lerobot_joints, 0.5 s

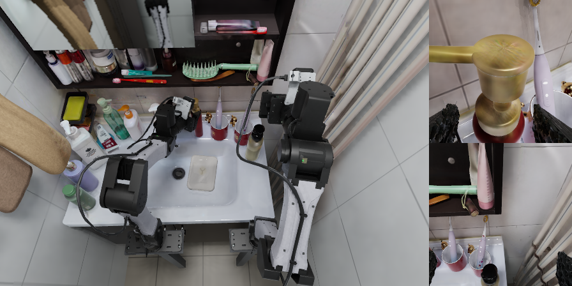R joints -10 64 108 -65 -4 -2, 265 -222 483, 93 -8 -37, -9 -100 0, 94. L joints -11 94 53 23 18 8, 464 46 192, 82 -48 -31, -51 -86 -2, 57. Camera -160 -32 946, 53 -1 -85, -2 -100 -1
{"right_j1.pos": -10.0, "right_j2.pos": 64.1, "right_j3.pos": 107.8, "right_j4.pos": -65.4, "right_j5.pos": -4.0, "right_j6.pos": -2.1, "right_grip.pos": 100, "left_j1.pos": -11.0, "left_j2.pos": 94.0, "left_j3.pos": 52.5, "left_j4.pos": 22.7, "left_j5.pos": 17.8, "left_j6.pos": 7.6, "left_grip.pos": 61}

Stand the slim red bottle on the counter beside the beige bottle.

{"right_j1.pos": -10.0, "right_j2.pos": 64.1, "right_j3.pos": 107.8, "right_j4.pos": -65.4, "right_j5.pos": -4.0, "right_j6.pos": -2.1, "right_grip.pos": 100, "left_j1.pos": -12.3, "left_j2.pos": 96.4, "left_j3.pos": 54.0, "left_j4.pos": 23.7, "left_j5.pos": 15.8, "left_j6.pos": 6.8, "left_grip.pos": 61}
